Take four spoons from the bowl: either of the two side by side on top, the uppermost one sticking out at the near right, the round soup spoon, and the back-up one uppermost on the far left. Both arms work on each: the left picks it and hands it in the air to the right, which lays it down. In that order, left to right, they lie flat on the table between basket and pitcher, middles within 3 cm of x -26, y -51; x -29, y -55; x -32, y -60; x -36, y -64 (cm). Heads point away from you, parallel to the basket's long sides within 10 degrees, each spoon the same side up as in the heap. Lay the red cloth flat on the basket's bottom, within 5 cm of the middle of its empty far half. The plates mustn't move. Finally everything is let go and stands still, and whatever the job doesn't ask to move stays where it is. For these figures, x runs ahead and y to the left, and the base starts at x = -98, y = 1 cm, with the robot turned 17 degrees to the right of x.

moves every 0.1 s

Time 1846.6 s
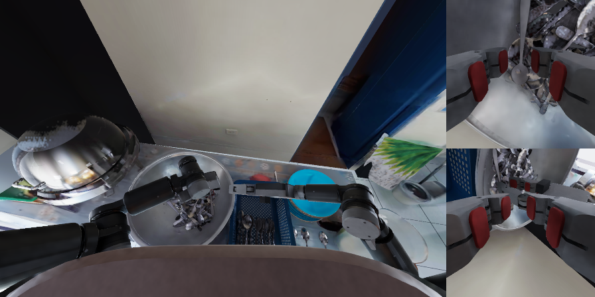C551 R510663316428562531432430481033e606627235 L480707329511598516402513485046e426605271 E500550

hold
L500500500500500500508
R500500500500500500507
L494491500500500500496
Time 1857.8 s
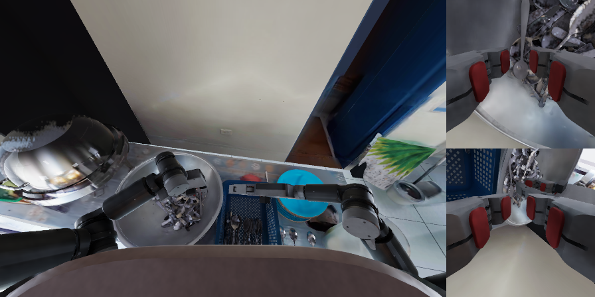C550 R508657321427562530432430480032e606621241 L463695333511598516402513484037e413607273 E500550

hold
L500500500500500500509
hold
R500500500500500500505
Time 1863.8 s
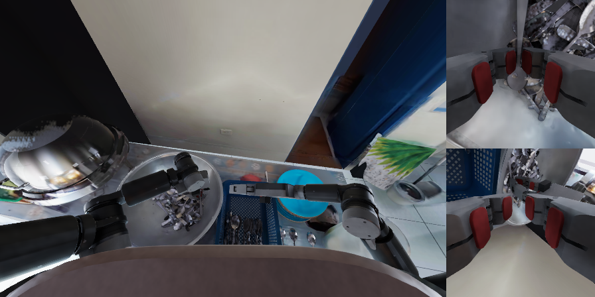C550 R508657321427562530432430480027e606621241 L463707335502600510402503481023e422597280 E500550

hold
R500500500500500500506
hold
hold
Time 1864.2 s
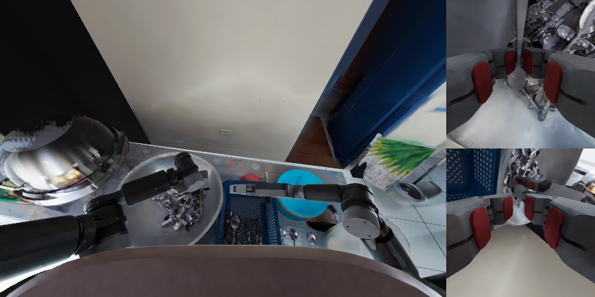C550 R508657321427562530432430480029e606621241 L463707335502600510402503481024e422597280 E500550

R500500500500500500506
hold
hold
R500500500500500500506 L500500500500500500505
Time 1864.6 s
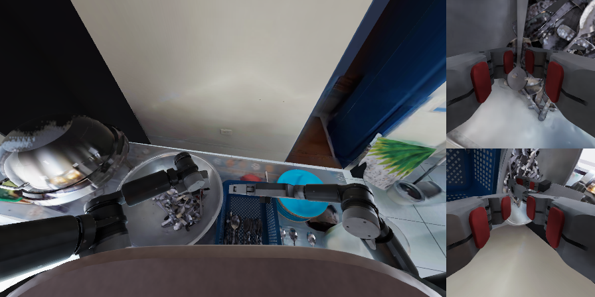C550 R508657321427562530432430480032e606621241 L463707335502600510402503481025e422597280 E500550

hold
hold
R500500500500500500505
hold
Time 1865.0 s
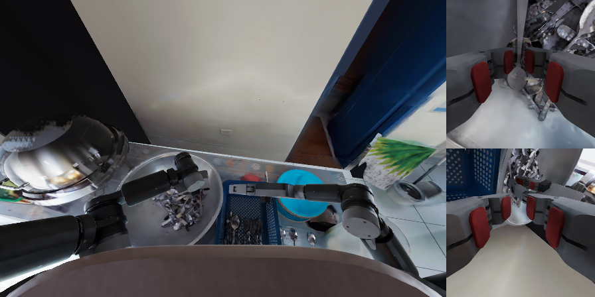C550 R508657321427562530432430480032e606621241 L463707335502600510402503481025e422597280 E500550

hold
hold
L500500500500500500505
hold
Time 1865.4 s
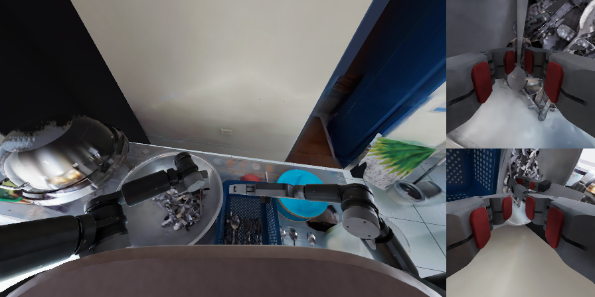C550 R508657321427562530432429480029e606621241 L463707335502600510402503481023e422597280 E500550

hold
R500500500500500500507 L500500500500500500505
hold
hold
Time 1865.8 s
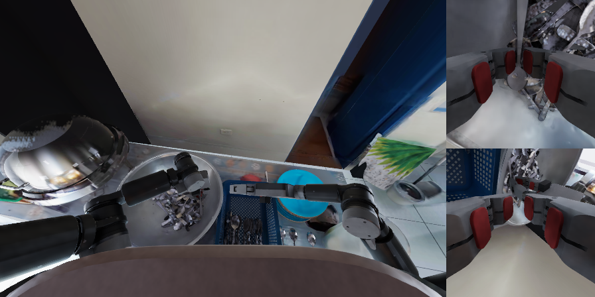C550 R508657321427562530432429480025e606621241 L463707335502600510402503481021e422597280 E500550

R500500500500500500505
L500500500499500500505
hold
hold
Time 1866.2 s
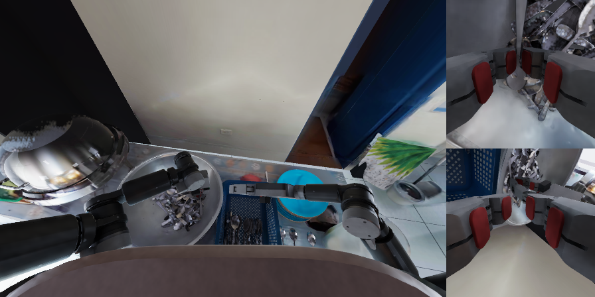C550 R508657321427562530432429480030e606621241 L462707335501600509402503482019e422596280 E500550

L500500500500500500505
hold
hold
R500500500500500500507
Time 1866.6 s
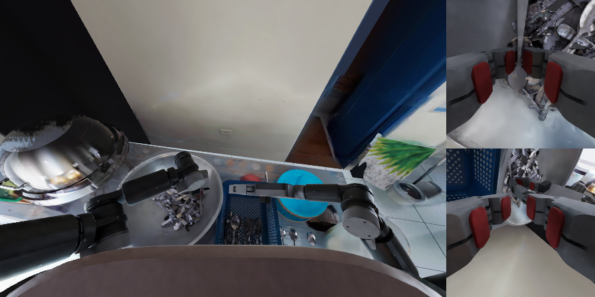C550 R508657321427562530432429480031e606621241 L463707335501600509402503482023e422596280 E500550

hold
hold
R500500500500500500506
hold
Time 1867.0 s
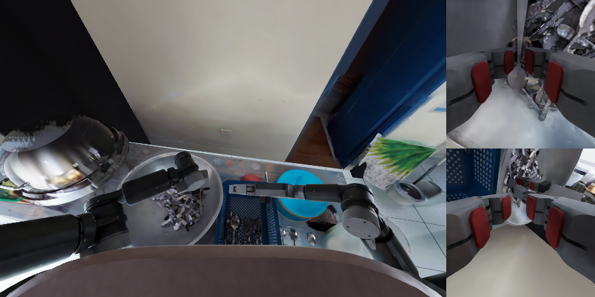C550 R508657321427562530432429480031e606621241 L463707335501600509402503482024e422596280 E500550

hold
hold
hold
hold
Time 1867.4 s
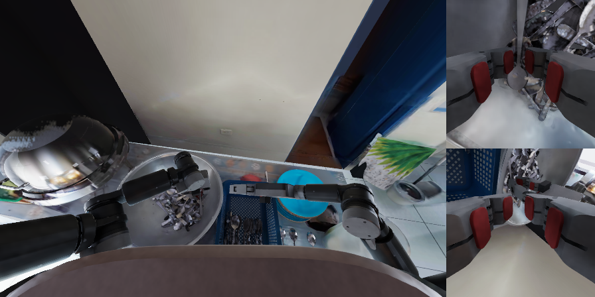C550 R508657321427562530432429480028e606621241 L463707335501600509402503482024e422596280 E500550

hold
hold
L500500500500500500505
hold
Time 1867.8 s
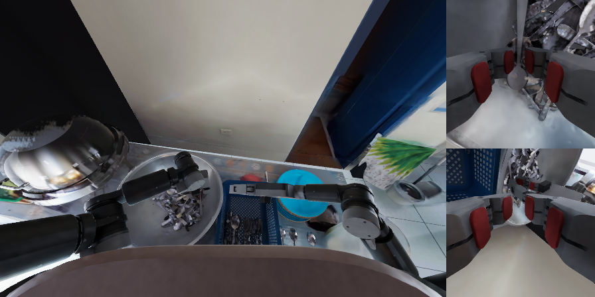C550 R508657321427562530432429480027e606621241 L463707335501600509402503482025e422596280 E500550

R500500500500500500505
hold
hold
R500500500500500500506
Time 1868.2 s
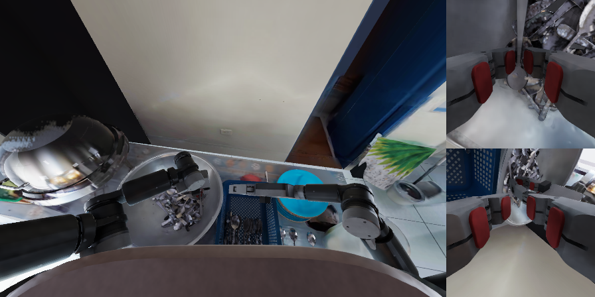C550 R508657321427562530432430480031e606621241 L463707335501600509402503482021e422596280 E500550

hold
L500501500500500500505
R500500500500500500507
hold
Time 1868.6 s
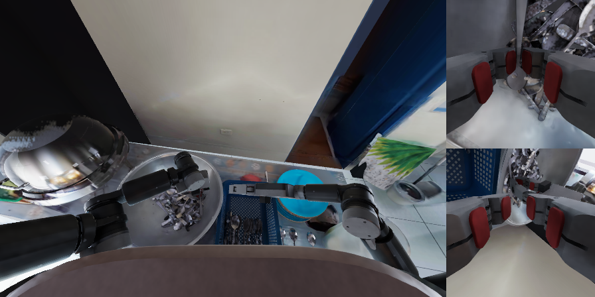C550 R508657321427562530432430480029e606621241 L462707335501600509402503482022e422596280 E500550

L501501500
R500500500500500500505 L501502499500502500500
hold
L500502498500502500500
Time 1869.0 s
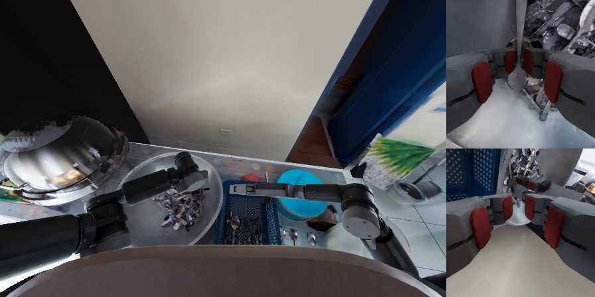C550 R508657321427562530432430480026e606621241 L463707335501600509401503483022e422596280 E500550

L500502499
L500502499
L500502499
L500502500
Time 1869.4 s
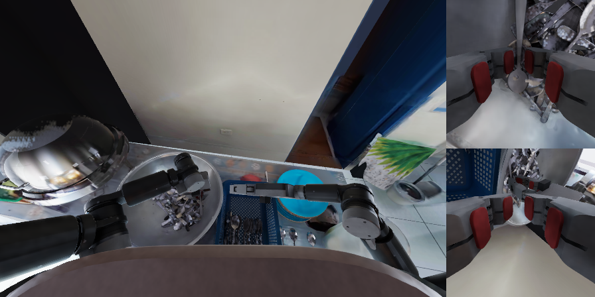C550 R508657321427562530432430480029e606621241 L463708334502600509401503485024e422596280 E500550

R500501500500500500506 L500502500
L500502500
L500503500
R500500500500500500507 L500503500
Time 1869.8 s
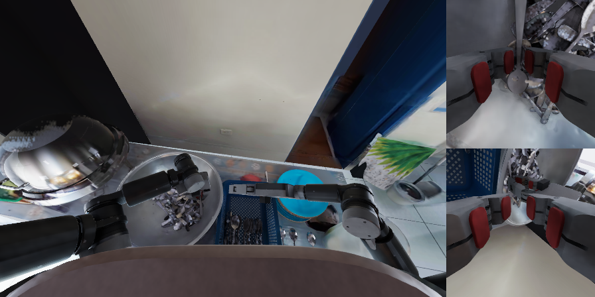C550 R508657321427562530432429480032e606621241 L463709334502600509401503484023e422596280 E500550

L500502500
L500502500
R500500500500500500505 L500503500
L500503500
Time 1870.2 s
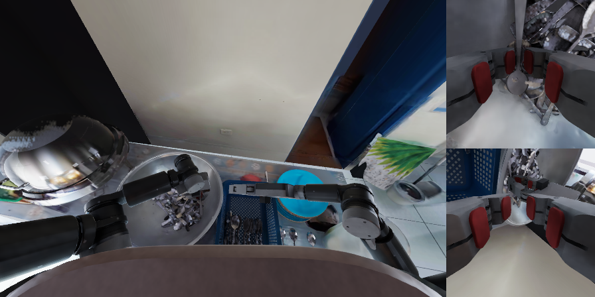C550 R508657321427562530432429480029e606621241 L463710334502600509401503484021e422596280 E500550

L500502500
L500502500
R500500500500500500505 L500502500
L500502500
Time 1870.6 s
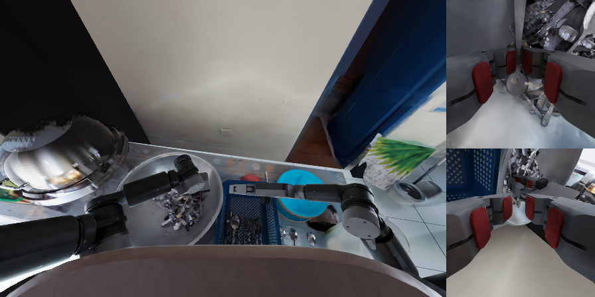C550 R508657321427562530432429480027e606621241 L463711334502600509401503484021e422596280 E500550

L500503500
R500500500500500500506 L501503500
L500502500
L500502500
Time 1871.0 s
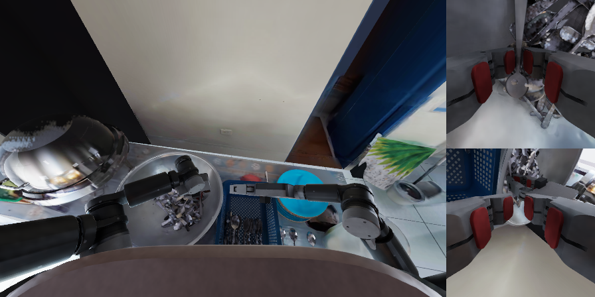C550 R508657321427562530432429480028e606621241 L463712334502600509401503484023e423596280 E500550

R500500500500500500505 L500503500
L500503499
L500502500
L500502500
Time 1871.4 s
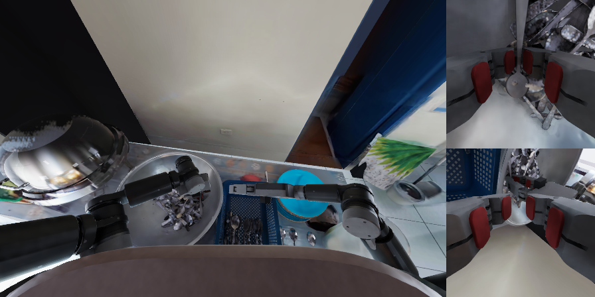C550 R508657321427562530432429480031e606621241 L463712334502600509401503485023e423596280 E500550

R500501500500500500505 L500502500
L500503500
L500503500
R501500500500500500506 L500502500
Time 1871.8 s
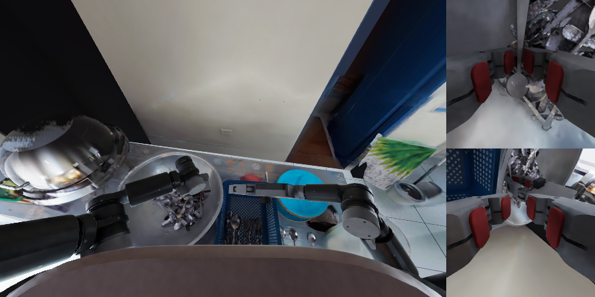C550 R508657321427562530432429480031e606621241 L463713334502600509401503485022e424595280 E500550

L500500500 B500500500
hold
R500500500500500500505
L500499499
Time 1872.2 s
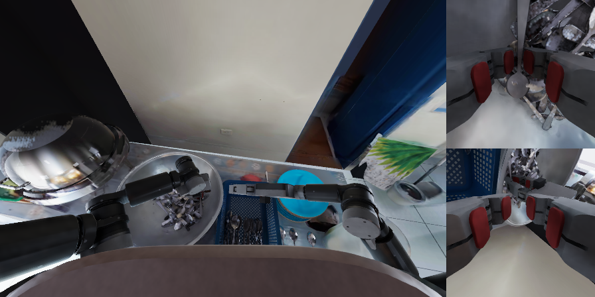C550 R508657321427562530432429480028e606621241 L464712334502600509401504485023e424595280 E500550

L500498499
R500500500500500500505
hold
hold
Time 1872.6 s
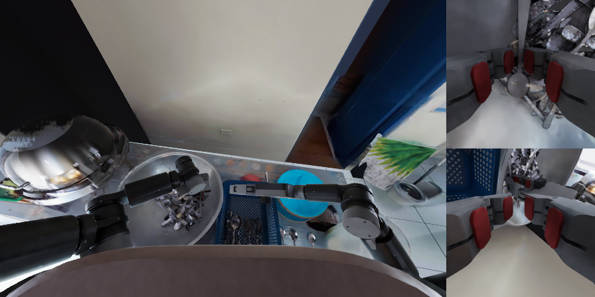C550 R508657321427562530432429480027e606621241 L464712334502600509401504485023e423596280 E500550

hold
hold
hold
hold
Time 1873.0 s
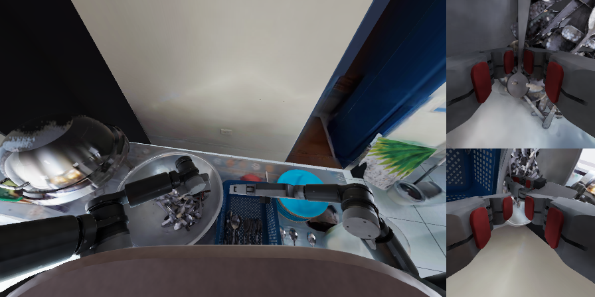C550 R508657321427562530432429480029e606621241 L463712334502600509401504485023e423596280 E500550

R500500500500501500506
hold
hold
R501500500500500500506
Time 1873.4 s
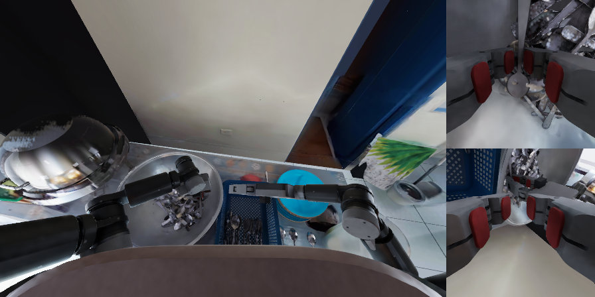C550 R508657321427562530432429481032e606622241 L463712334502600509401504485023e423596280 E500550

hold
hold
hold
hold
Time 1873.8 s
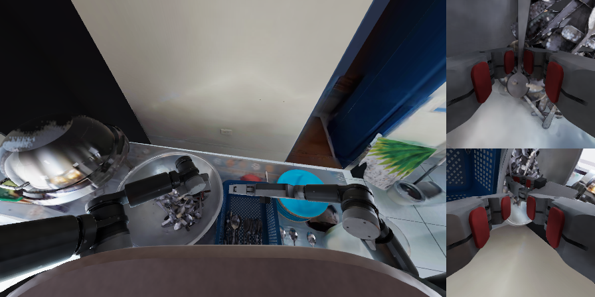C550 R509657321427562530432429481030e606621241 L463712334502600509401504485023e423596280 E500550

hold
hold
hold
hold
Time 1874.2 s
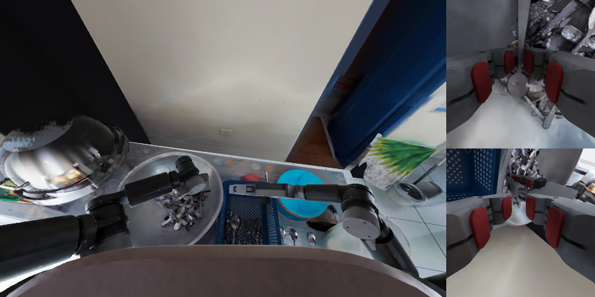C550 R509657321427562530432429481028e606621241 L463712334502600509401504485023e423596280 E500550

hold
R500500500500500500506
hold
hold
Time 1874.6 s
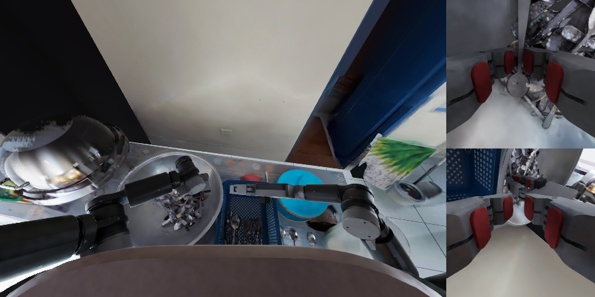C550 R509657321427562530432430481029e606621241 L463712334502600509401504485023e423596280 E500550

R500500500500500500506
hold
hold
R500500500500500500505
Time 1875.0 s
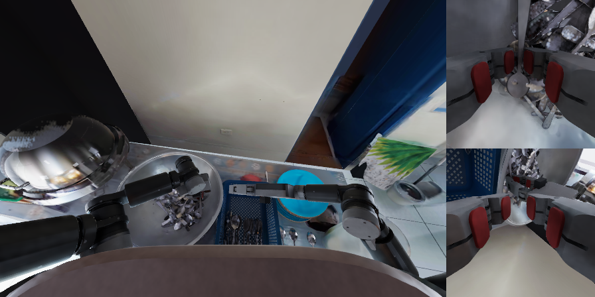C550 R509657321427562530432430481033e606621241 L463712334502600509401504485023e423596280 E500550

hold
hold
hold
hold
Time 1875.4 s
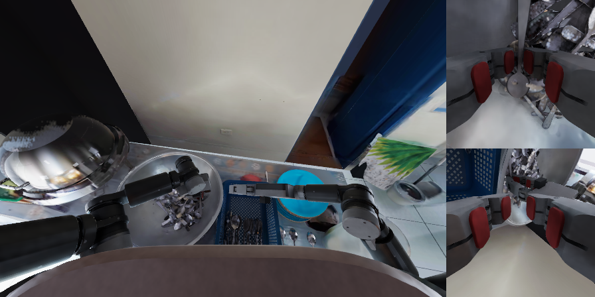C550 R509657321428562530432430481030e606621241 L463712334502600509401504485023e423596280 E500550

hold
hold
R500500500500500500506
hold
